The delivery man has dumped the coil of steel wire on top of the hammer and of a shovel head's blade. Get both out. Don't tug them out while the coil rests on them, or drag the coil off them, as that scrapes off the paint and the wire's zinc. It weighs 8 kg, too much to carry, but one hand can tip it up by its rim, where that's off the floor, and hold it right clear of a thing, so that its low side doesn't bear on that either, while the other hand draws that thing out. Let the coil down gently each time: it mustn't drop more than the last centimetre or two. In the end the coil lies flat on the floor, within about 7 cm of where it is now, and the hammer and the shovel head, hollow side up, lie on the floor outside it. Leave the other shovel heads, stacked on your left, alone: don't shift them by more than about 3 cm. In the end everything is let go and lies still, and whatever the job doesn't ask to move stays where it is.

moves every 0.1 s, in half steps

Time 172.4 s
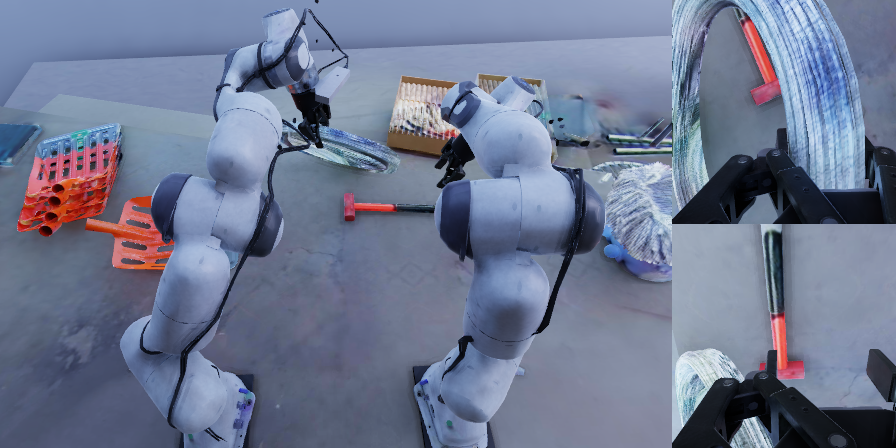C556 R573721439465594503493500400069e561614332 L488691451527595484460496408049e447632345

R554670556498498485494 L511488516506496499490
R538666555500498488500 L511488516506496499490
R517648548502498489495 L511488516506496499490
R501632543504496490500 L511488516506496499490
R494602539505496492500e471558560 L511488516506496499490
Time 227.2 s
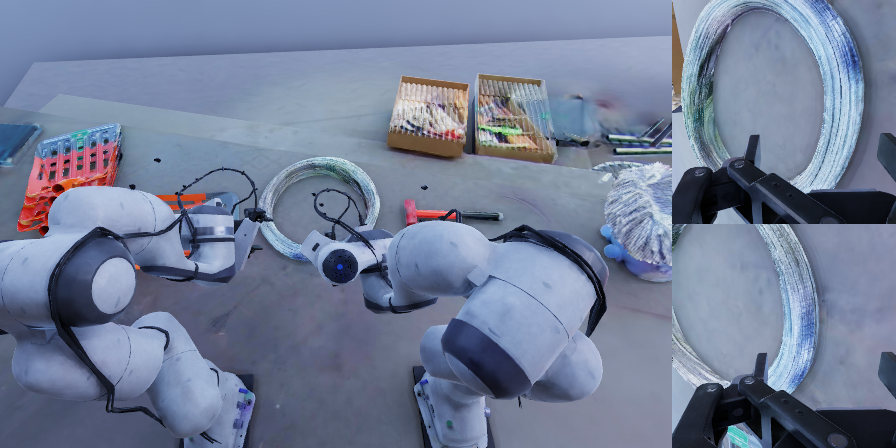C556 R492740385492584554514555417085e553609293 L445740405554571544462568437088e405609304

done
